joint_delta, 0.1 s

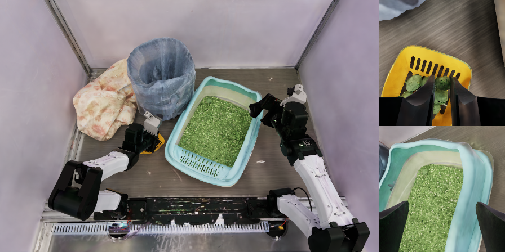R joints 7 52 45 -15 2 29, 320 -250 249, 93 9 -36, -9 -89 -44, 87. L joints -19 77 22 16 9 8, 299 178 42, 69 -41 -59, -51 -86 0, 17. Camera -154 28 978, 49 0 -87, -1 -100 0

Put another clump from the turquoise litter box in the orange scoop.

L501495500498503500493
